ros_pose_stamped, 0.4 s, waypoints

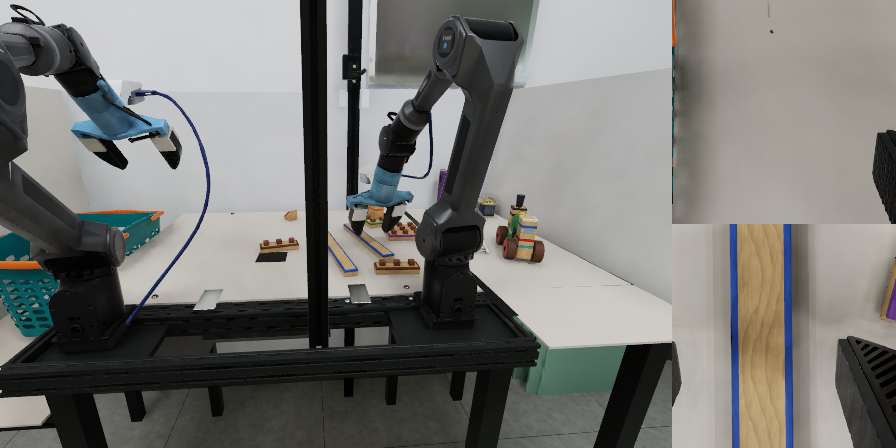R 287 -216 51, 40 11 -91, 26 -97 0, 65. L 222 273 231, 67 -9 -74, -11 -99 3, 95. Camera -494 -54 318, 95 -8 -31, -9 -100 0
right_pose: {position: {x: 0.2873, y: -0.2159, z: 0.0512}, orientation: {x: -0.969, y: -0.125, z: -0.210, w: 0.029}}
right_gripper: {position: 0.0649}
left_pose: {position: {x: 0.2216, y: 0.2734, z: 0.2308}, orientation: {x: 0.932, y: -0.044, z: 0.359, w: 0.032}}
left_gripper: {position: 0.0947}

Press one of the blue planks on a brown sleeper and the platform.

right_pose: {position: {x: 0.2874, y: -0.2164, z: 0.0175}, orientation: {x: -0.970, y: -0.126, z: -0.206, w: 0.029}}
right_gripper: {position: 0.0598}
left_gripper: {position: 0.0955}
